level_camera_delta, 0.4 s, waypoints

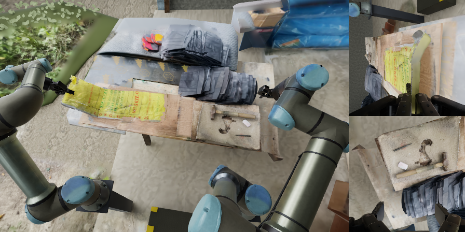R 425 699 475, 11 92 38, -90 -7 43, 81. L -622 942 692, 85 52 -8, -51 86 5, 3. Camera 1087, 0 87 49, 100 0 0

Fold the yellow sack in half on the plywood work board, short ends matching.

R493541518490550514488 L569404493504500543497
